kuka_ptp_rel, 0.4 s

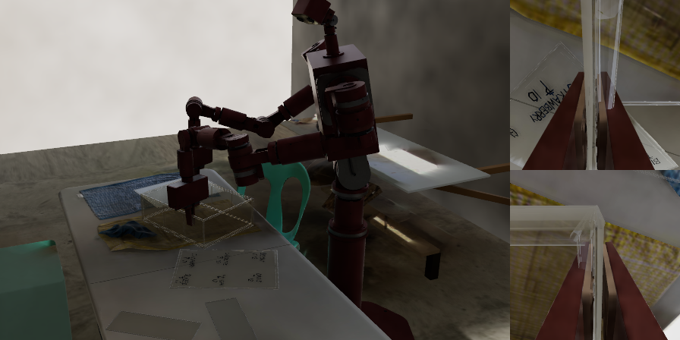R joints 157 -99 -88 -52 -8 108 45, 556 -224 107, 1 -1 -100, -66 -75 0, 3. L joints 3 101 6 -45 -83 81 -16, 538 113 98, -4 3 -100, -66 -75 0, 2. Base. Head 22 60. Camera 304 1953 951, 1 -94 -34, -100 -1 0

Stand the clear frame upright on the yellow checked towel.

R: PTP_REL {A1 0.34, A2 -0.66, A3 -1.56, A4 -3.84, A5 -1.20, A6 2.38, A7 0.08}
R: GRIP(0.0)
L: PTP_REL {A1 -0.40, A2 -3.36, A3 -1.15, A4 -7.31, A5 2.08, A6 -0.87, A7 -4.33}
L: GRIP(0.0)
SET_base({forward 0.0, left -0.1, turn_left -0.06})
